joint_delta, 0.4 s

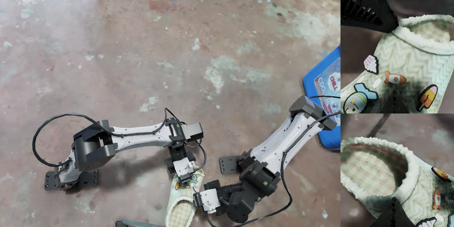R joints 134 49 26 -24 26 24, -119 -118 105, -10 74 -66, 99 15 2, 0. L joints -77 125 93 -55 56 86, -46 -88 83, -81 -20 -56, -24 97 0, 0. Camera -81 5 883, 35 -7 -93, -9 -100 4

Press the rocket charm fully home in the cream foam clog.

R500498502498499499500 L507461525476557495500
